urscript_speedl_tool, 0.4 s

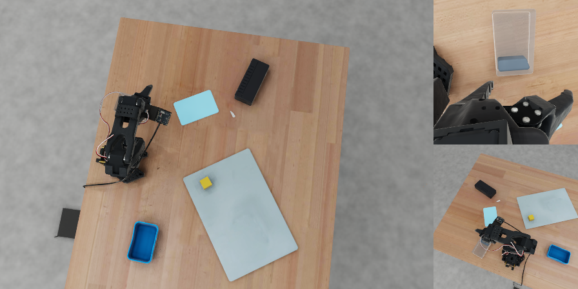R -193 1233 375, 2 100 10, 32 -10 94, 80. Camera 1292, 0 97 23, 100 0 0

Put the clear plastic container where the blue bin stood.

speedl(in_tool([0.024, -0.011, 0.004, 0.04, 0.01, -0.11]), a=5)
rq_move(75)
